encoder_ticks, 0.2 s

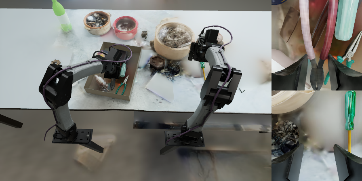R joints -12 107 85 -29 -4 -3, 461 -400 118, 62 -6 -78, -13 -99 -2, 59. L joints -33 108 76 -32 -14 -27, 362 107 49, 47 -1 -88, -5 -100 -1, 38. Camera -150 -46 845, 46 1 -89, 2 -100 0
1906,3261,3012,1712,2001,2014,59,1675,3281,2907,1679,1890,1741,38

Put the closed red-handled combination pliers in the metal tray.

1859,3286,3044,1709,1945,1948,60,1672,3277,2905,1723,1864,1739,0
